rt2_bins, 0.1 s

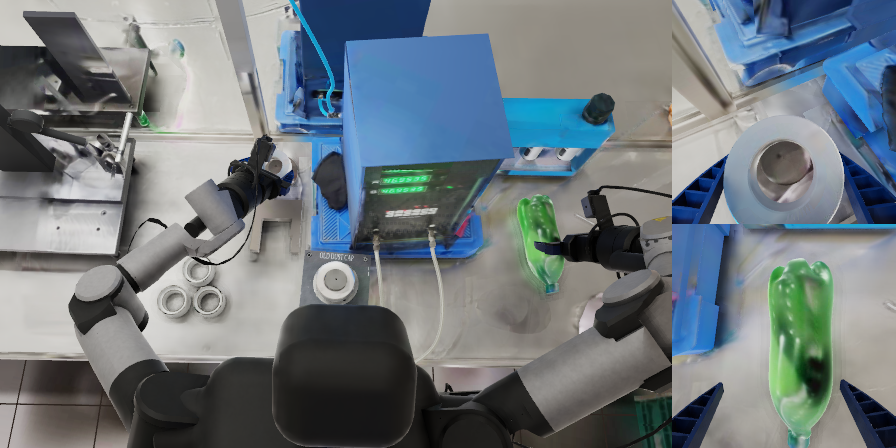R 389 -505 122, 37 27 -89, 17 -96 -22, 99. L 585 140 73, 69 -31 -66, -40 -91 0, 84. Camera 9 -20 1268, 34 0 -94, 2 -100 0

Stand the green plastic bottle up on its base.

0 129 124 126 127 131 126 7 128 128 128 128 128 128 86
